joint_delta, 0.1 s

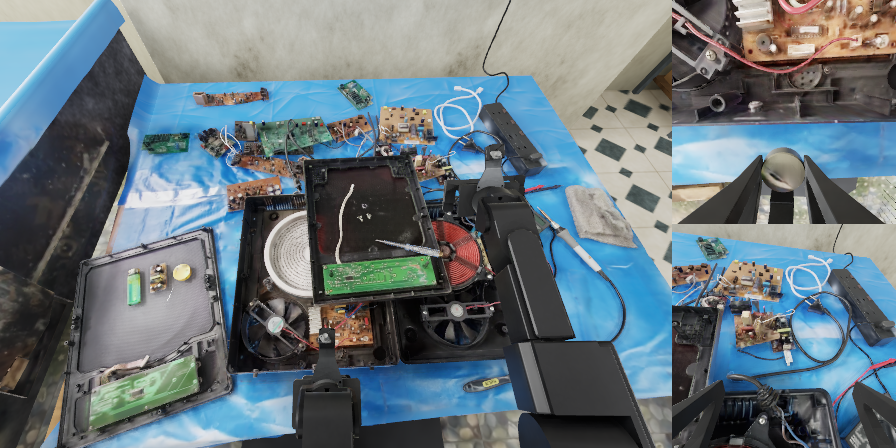R joints -6 9 1 -86 0 -1 34, 609 -271 165, 85 -10 -52, -3 -99 14, 99. L joints -13 -11 -65 102 -4 67 -75, 224 39 67, 18 3 -98, 1 -100 -3, 31. Torso joints 33. Base. Camera 218 26 673, 50 -1 -87, 0 -100 0

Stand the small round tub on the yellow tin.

L515434495587504464454485
